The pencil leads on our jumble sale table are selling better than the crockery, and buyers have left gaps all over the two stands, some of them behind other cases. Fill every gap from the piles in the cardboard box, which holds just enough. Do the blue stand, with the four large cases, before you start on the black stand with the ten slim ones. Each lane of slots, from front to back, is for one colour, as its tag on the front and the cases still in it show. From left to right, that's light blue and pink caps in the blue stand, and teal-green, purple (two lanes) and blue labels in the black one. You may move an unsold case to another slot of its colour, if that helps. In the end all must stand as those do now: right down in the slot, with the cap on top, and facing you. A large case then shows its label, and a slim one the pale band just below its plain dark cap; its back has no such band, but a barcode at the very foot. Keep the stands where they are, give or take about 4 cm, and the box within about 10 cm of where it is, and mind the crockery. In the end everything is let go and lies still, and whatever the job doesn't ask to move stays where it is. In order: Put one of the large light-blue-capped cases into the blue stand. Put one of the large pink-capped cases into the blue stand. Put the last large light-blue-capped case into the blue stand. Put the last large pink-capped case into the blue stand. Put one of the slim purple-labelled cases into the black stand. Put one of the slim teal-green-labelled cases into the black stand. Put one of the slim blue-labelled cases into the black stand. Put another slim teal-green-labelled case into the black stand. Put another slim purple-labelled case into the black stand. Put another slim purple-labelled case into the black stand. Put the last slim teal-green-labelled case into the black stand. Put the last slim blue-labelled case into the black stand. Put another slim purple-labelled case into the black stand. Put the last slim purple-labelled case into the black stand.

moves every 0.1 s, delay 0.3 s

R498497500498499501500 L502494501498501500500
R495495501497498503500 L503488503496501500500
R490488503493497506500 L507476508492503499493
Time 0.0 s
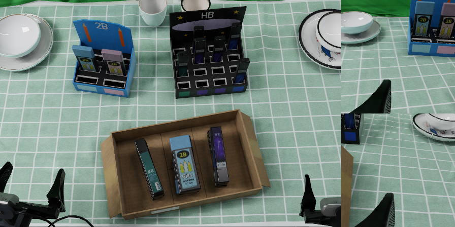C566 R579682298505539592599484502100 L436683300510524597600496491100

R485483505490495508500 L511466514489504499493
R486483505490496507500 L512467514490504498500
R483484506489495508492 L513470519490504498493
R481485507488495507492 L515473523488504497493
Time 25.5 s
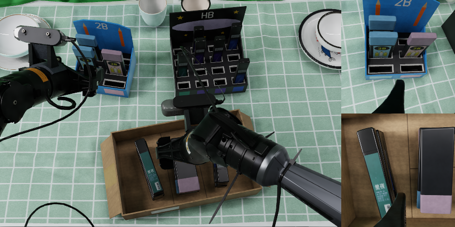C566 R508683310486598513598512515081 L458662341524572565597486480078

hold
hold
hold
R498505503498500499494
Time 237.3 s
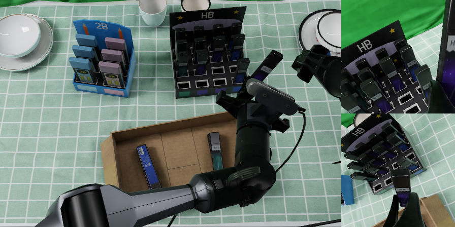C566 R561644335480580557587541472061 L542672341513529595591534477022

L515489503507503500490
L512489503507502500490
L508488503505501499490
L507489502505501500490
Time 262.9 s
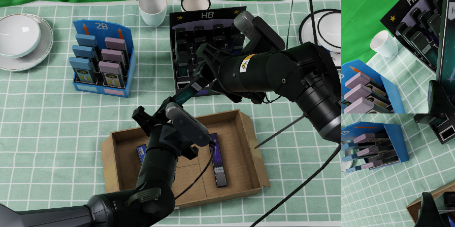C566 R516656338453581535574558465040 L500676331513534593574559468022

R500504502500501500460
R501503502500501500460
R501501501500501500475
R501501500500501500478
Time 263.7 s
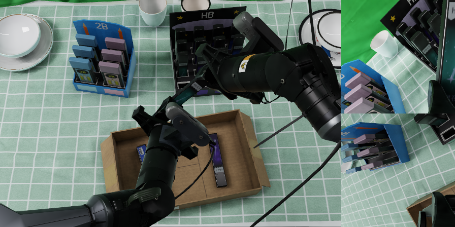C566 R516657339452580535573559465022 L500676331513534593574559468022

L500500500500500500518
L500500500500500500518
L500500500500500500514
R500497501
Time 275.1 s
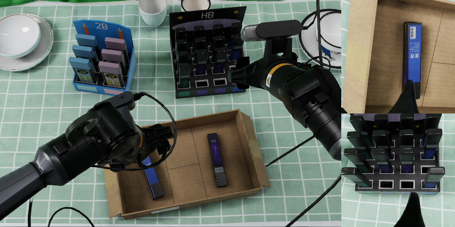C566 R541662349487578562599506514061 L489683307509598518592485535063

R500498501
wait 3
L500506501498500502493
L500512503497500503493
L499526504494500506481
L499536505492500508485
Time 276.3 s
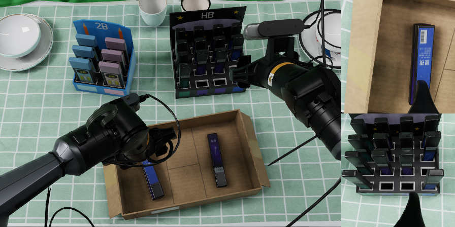C566 R541662350486577562599506514061 L489692309502599511593495537043

L501526501
L501524501
L501521500
L500517499
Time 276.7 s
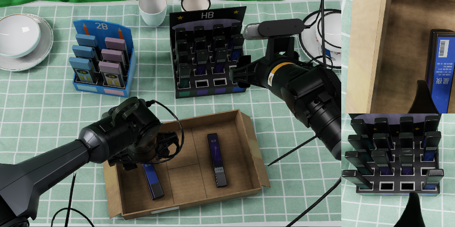C566 R541662350486577562599506514061 L488703309494600502593505538043

L500510499
L500506499
L500504499
L499503499
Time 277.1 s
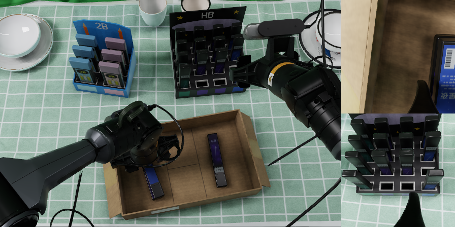C566 R541662350486577562599506514061 L488708310494600502593505537043

L499503499
hold
R500499494500498499500
R500497489499495499500
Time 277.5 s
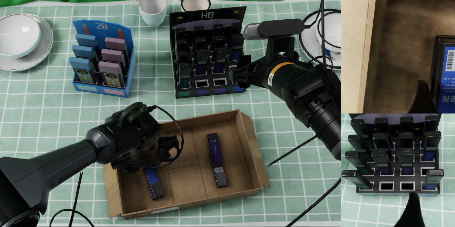C566 R541662350486577562599506514061 L488709310494600502593505537043

R499495475499489498500 L500500500500500500460
R499496463499484497500 L500500500500500500460
R498497455499480496500 L500494500500500500472
R497497453500479496500 L500488500500500500478
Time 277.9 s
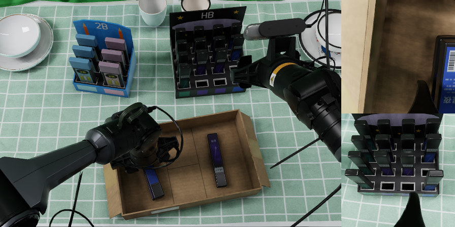C566 R541659348484576563598506518061 L488710309494600502593504537036

R497500463499483497500 L500487500500500500478
R496501465500484497500 L502473499500499498478
R495501465501483498500 L504460498501498496490
R495501467502484498500 L504457498501498496490
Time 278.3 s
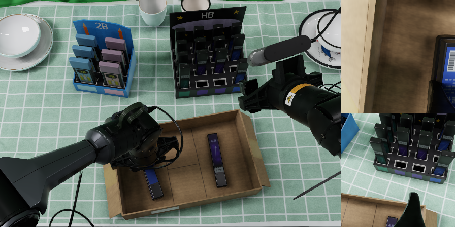C566 R540656336473575560593503538061 L488709309494600502593505537022

R493500465503483499500 L509457494500496491490
R492500463504482499500 L513457489498494486490
R494501468503485499500 L513463488498493486490
R492501468505484499500 L515461487498493484490
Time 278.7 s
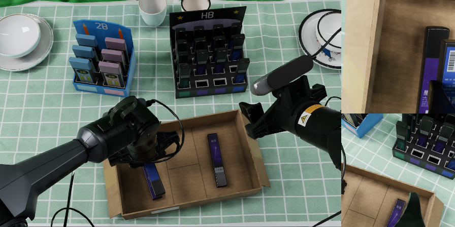C566 R538653325463573558584500554061 L490700309498600502592501538022

R491501466506483499500 L516459486498493483490
R493502471505485499500 L514465488499494485490
R492501470506485499500 L514464485498494484490
R491500467508484500500 L515462483496493482490
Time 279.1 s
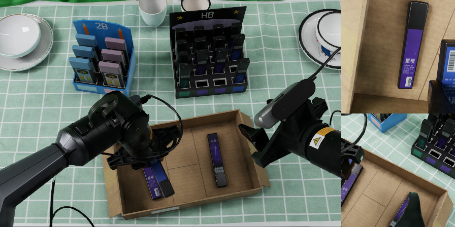C566 R536651315453568556574495568061 L494689306513599500589488545022

R492501473506486500500 L511469485496494485490
R491501471508485500500 L513468482495495483490
R490500468510484501500 L514467479494495481490
R488499463513482501500 L517464476492495478490
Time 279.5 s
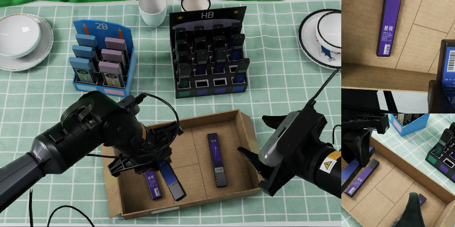C566 R534649306444562554561487578061 L499678302530595499582475551022

R487498462514481501500 L519464476491495476490
R488498463515481501500 L519468478490496476490
R488497464516482501500 L518471481490497476490
R491501475510487501500 L513478488494498483490
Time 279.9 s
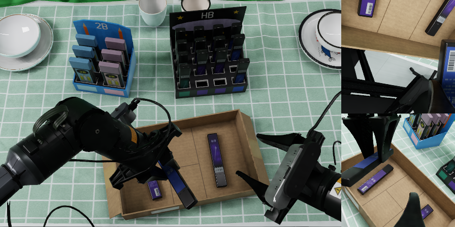C566 R531647296434553553548475584061 L503668295548587494573464559022

R492501478509490501500 L512481491494497484490
R492501479509490502500 L511483493494496484490
R493501482508492501500 L509485494494496485490
R495501487507493501500 L510486498493495483490
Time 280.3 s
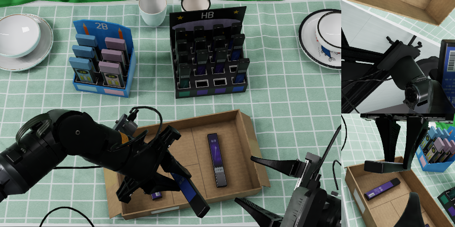C566 R529644287425543550534460585061 L508661290566574487561456566022

R496501490505495501500 L511488501492493482490
R497503493502496501500 L509491504492492483490
R497503496 L506493507494492486490
R498504497 L504494508495492489490
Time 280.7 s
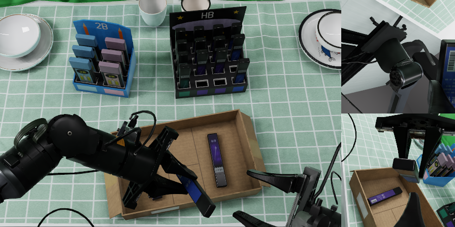C566 R527643281420536548528451583061 L510658289578561485550454573022

R498505498 L503495507497494491490
R498506497497499500500 L503496506498495493490
R498506497497498500500 L502497505498496494490
R498505497497499500500 L502498504499497496490
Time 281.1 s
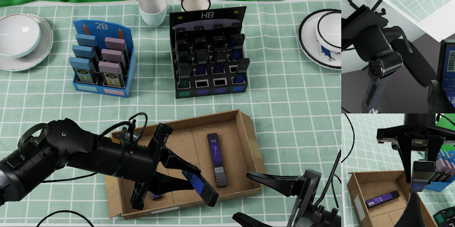C566 R527643281419534548527448581061 L512658292587549489536454581022

R499503498 L501498502499499497490
R499502499 L501497501
L501497500
L501497498
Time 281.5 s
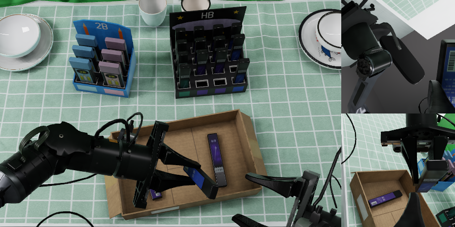C566 R527644280419535547526450582061 L512657294589544492530454583022

L501497498
R501500502 L501497498
R501499503 L501498498
R501499502 L501498498
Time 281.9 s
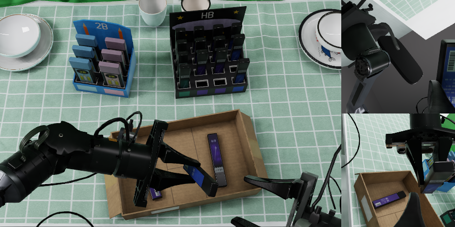C566 R526644279418535546526451583061 L512658294590544493529454584022

L501499499
L500499499
hold
hold
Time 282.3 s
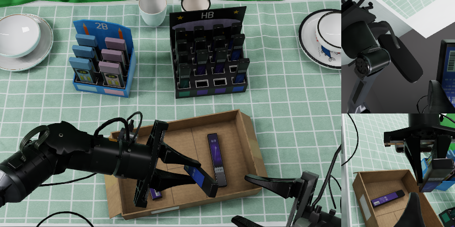C566 R526644280419535547526451583061 L512657294590543492529454584022

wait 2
R499500500
R499500501
R498500501
R497501502
R495501502500500500495
R493501504500500500495
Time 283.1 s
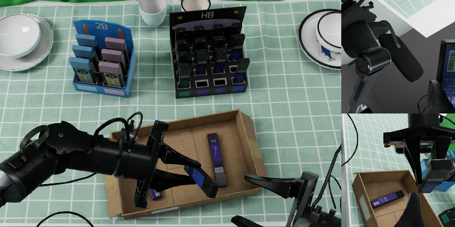C566 R526644280419535547526450583061 L512657294590543492529454584022

R490501505500501500488
R487502506499501500491
R483502508499502500487
R479501510500502500491
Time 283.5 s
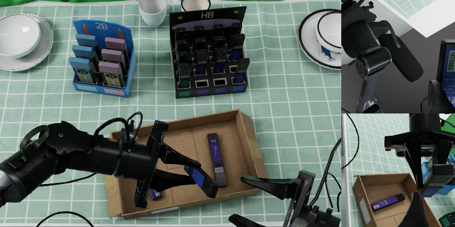C566 R525643280417534545525450583054 L512657294590543492529454584022

R479500509
R482498508
R486497506
R489498506
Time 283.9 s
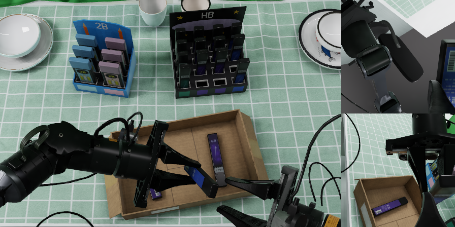C566 R519645282418536544524452584039 L512657294590543492529454584022

R492498504
R495497502
R497497501
R498497500
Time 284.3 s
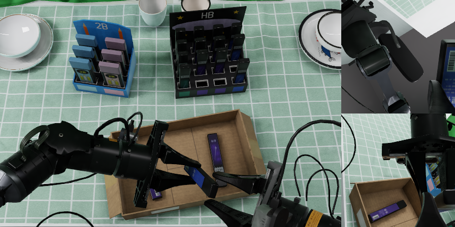C566 R515646284419536546526451583039 L512657294590543492529454584022

R498497500
R498497500
R499498501501499501461
R499498501501500501461
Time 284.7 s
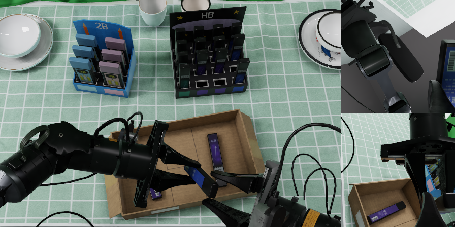C566 R515646284419535546526451583039 L512657294590543492529454584022

R500499500501499501476
R500499500500500501478
R500499500500500501478
R500500500500500501478
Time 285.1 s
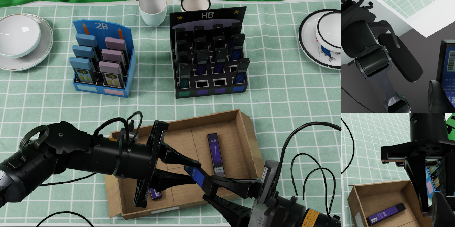C566 R514645284418535546526451583022 L512657294590543492529454584022

hold
hold
L500500500500499500518
L500500500500499500518
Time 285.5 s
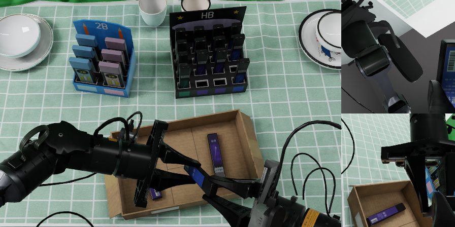C566 R514645284418535546526451583022 L512657294590543492529454584022

L500500500500499500514
hold
R501502500
R501502500
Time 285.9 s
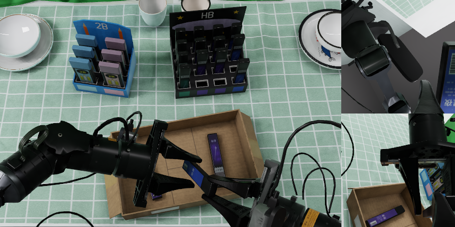C566 R514644284418533546526451583022 L512657294590543492529453583038

R501502500 L494499501
R501502500 L488497501
R500498505498502498490 L479498497501503505500
R499493510497504498490 L472501491503507509500
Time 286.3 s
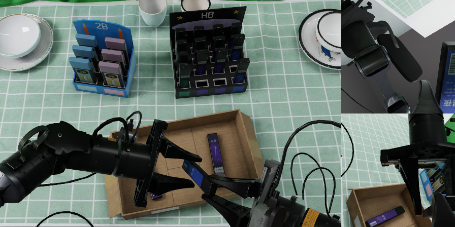C566 R514644284418533546526451583023 L512656294590542493529453583038

R496485522494509498490 L476509484506511514500
R494478531492512499490 L483514482508513518500
R495476537490515499490 L488517485509513518500
R496477540489515499490 L489517488509512518500
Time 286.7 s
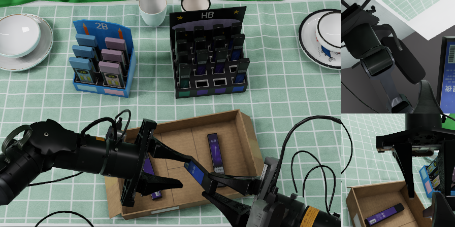C566 R514644286419536547528452583023 L506656293588547492533453582038

R498482535490514499490 L491514492508510515500
R499485536490514499490 L490514495509509515500
R500486538489515500490 L489515497510508515500
R501488535491513499490 L490514499509507513500
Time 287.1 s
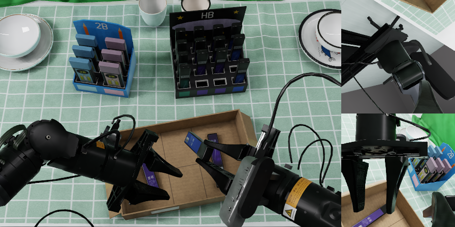C566 R512636297428542555540460583023 L503661288577563486551453572038

R503489537491514500490 L489514502510507514500
R503492540490515500490 L489513505511507515500
R504491535492514501490 L490512506510506513500
R506493537492515501490 L490513509511506514507
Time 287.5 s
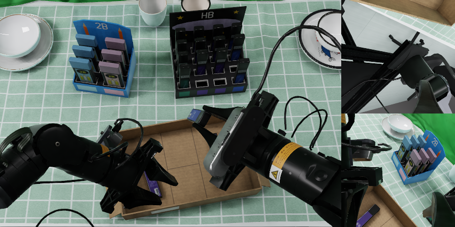C566 R512632309437549560552468579023 L500665286565574487564455563038

R508495540491516501490 L489514511512506515507
R509496536492514501490 L490512511511505513500
R511499537492515501490 L490511514512505513500
R513501539492516501490 L491510517513505514500
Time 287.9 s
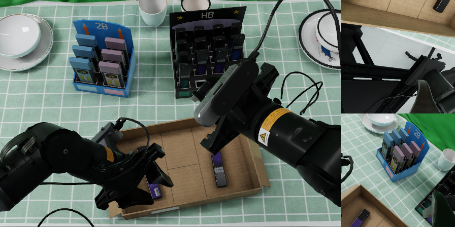C566 R512630321447555564564477573023 L497669287554584492574458553043

R512501535493514501490 L492509516512504512500
R515503536493515501490 L493507519513504512507
R517505538493516501490 L494506521515505512507
R516505535494515501490 L495505521514505511500
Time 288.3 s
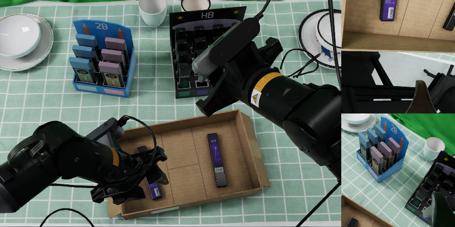C566 R515629333457561567576484563023 L494672289542591500582462542045

R518508535494515501490 L496504522515505511505
R521510536494516501490 L497502523515505510505
R521510534494515502490 L499501522515505509500
R523512534494516502490 L500500524515505509506
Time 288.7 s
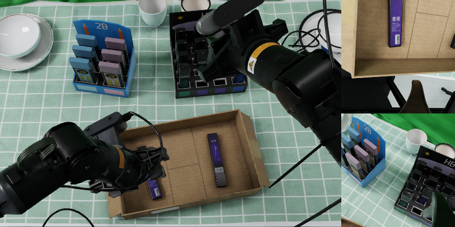C566 R519631345467565568585490551023 L492674293531595510589467533052

R525513534494516502490 L501499524516506510505
R524513532495515502490 L502498524515505509500
R526515531495516501490 L503497523515505508500
R528516531495516501490 L505496522515505507500
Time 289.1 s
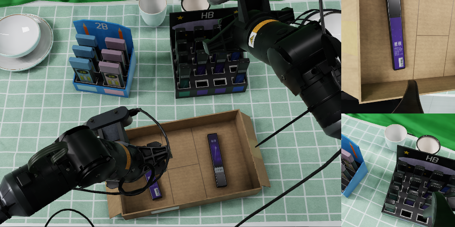C566 R525636356477570568593495537023 L491675298523595522593472523060

R528516529495516501490 L505496520514506507500
R523525522497512501490 L505497517511505506500
R516534516498509501490 L505497515509504504500
R510532511499505500490 L504498512507502503500
